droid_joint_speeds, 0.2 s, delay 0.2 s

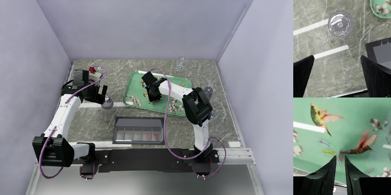R joints 37 117 86 -38 9 22, 354 -50 35, 38 9 -92, 25 -97 1, 15. L joints -4 71 63 -48 8 12, 290 276 168, 54 -16 -83, -29 -96 -1, 86. Camera -178 6 948, 52 -1 -86, -1 -100 1

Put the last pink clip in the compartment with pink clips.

[0.00, 0.00, -0.01, 0.01, 0.00, 0.00, 0.85, 0.00, 0.00, 0.00, 0.00, 0.00, 0.00, 0.00]
